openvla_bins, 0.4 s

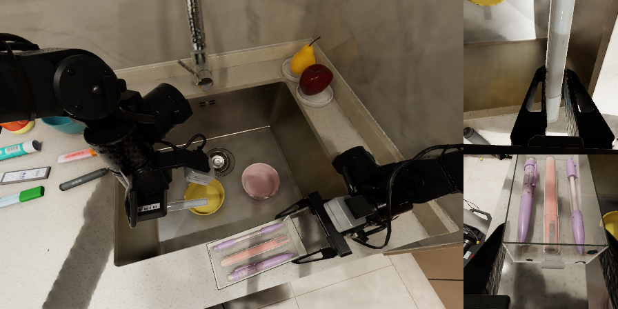R 105 150 377, -89 43 15, -31 -82 47, 70. L -127 93 380, 3 63 78, 20 76 -62, 14. Camera 429, 0 -50 -87

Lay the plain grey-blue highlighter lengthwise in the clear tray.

128 128 128 128 128 128 171 203 145 93 162 114 113 20
